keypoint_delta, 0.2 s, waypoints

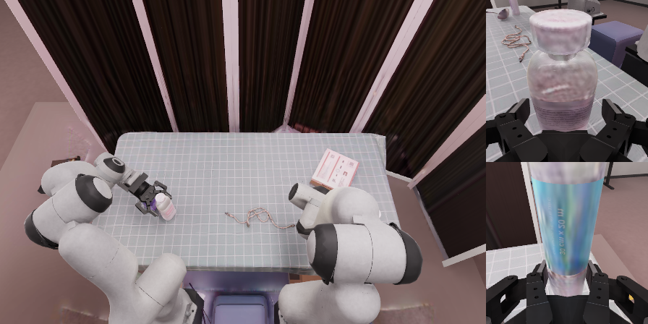R 463 1095 391, 85 47 -22, -25 0 -97, 43. L -339 1170 504, 76 47 -45, -51 0 -86, 85. Camera 1259, 0 85 53, 100 0 0

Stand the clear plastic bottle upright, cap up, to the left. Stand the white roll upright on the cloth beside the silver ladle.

R501504501490500462510500539 L500500500498500496502500504
